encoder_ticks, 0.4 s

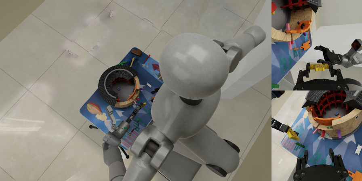R joints -21 55 -60 -108 44 -15 -10, 164 -71 138, 53 63 -56, 53 -77 -37, 56. L joints 7 45 46 -88 -78 36 -38, 184 39 168, 5 -96 -29, -6 -29 95, 50. Camera 14 285 1431, 19 -23 -95, -78 -63 0
1805,2679,1365,824,2551,1879,1929,56,2126,2564,2568,1047,1157,2463,1621,50

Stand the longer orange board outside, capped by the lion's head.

1708,2671,1441,749,2808,1867,1808,56,2127,2563,2565,1048,1156,2462,1622,8
